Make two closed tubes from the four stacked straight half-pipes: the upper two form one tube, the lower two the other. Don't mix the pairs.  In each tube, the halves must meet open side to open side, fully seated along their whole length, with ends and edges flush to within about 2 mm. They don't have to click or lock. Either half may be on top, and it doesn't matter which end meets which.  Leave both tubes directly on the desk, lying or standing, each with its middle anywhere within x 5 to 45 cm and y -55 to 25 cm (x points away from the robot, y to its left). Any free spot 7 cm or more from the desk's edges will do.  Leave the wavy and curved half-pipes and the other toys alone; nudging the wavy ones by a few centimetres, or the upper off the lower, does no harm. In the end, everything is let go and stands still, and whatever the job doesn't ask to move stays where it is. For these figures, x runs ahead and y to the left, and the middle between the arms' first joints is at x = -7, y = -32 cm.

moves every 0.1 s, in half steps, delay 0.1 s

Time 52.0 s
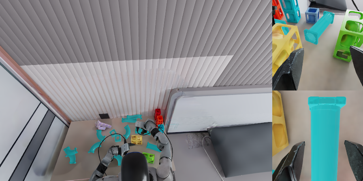C548 R507755355464593505515501599054e540699312 L496740314594531518519500402059e433723263

R505514497
R505510497
R503508494
R503508494
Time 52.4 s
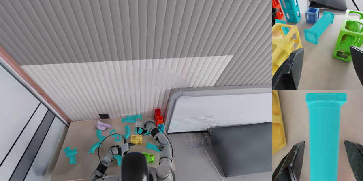C548 R507757356464593505516501599054e539699312 L496740314594531518519500402059e433723263

R503508494
R503506494
R503504496498500500460
R500502498498500500460
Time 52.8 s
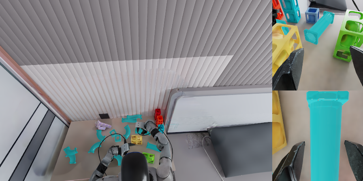C548 R508757355464593505516501599047e539700312 L496740314594531518519500402059e433723263

R502502500498500500460
R500500500500500500462
R500500500500500500462
R500500498500500500462
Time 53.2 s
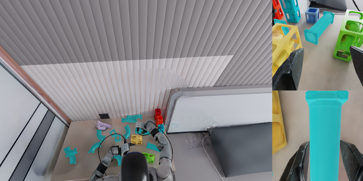C548 R508757355464593504515502599039e539700312 L496740314594531518519500402059e433723263

R500494500
R500486500
R500474500
R498464502 L498498500
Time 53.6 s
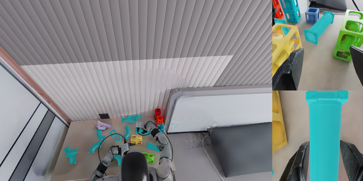C548 R508757355465594504516502599039e540699312 L496740314594531518519500402059e433723263

R493462503
R493464503498498512490 L491488502499498496500
R493464503496496520490 L487478504500496492500
R495460507495494524490 L483470505500496490500
